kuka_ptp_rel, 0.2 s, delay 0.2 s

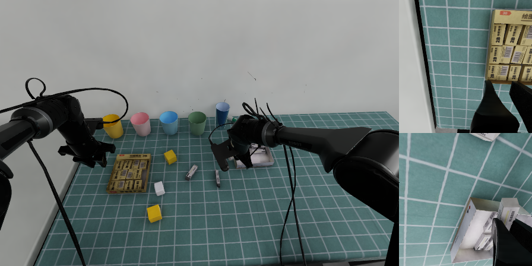R joints 34 119 -82 -22 47 -62, 401 -106 59, 31 -14 -94, 90 36 24, 14. L joints 8 100 -74 1 66 5, 336 352 122, 1 1 -100, 4 -100 -1, 28. Camera 25 49 603, 66 -3 -75, -3 -100 1

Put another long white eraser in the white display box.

R: PTP_REL {A1 -2.51, A2 -1.16, A3 2.93, A4 -1.86, A5 -2.39, A6 4.34}
R: GRIP(6.9)
L: GRIP(27.5)
